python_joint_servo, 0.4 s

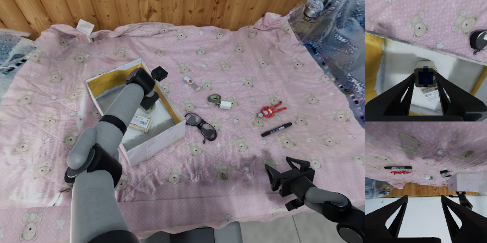R joints -63 83 -118 -116 -121 31 -22, 307 -236 137, 81 23 -55, -27 96 0, 73. L joints -47 17 -43 -58 7 54 -41, 584 172 71, 21 -14 -97, -71 -70 -5, 47. Camera 116 117 856, 43 -8 -90, -6 -100 6
right.servo_j([-1.101, 1.444, -2.060, -2.030, -2.107, 0.536, -0.380])
right.gripper.move(0.073)
left.servo_j([-0.828, 0.291, -0.751, -1.004, 0.115, 0.948, -0.710])
left.gripper.move(0.047)

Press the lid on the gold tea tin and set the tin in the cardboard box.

right.gripper.move(0.075)
left.servo_j([-0.818, 0.268, -0.737, -0.967, 0.094, 0.922, -0.714])
left.gripper.move(0.064)
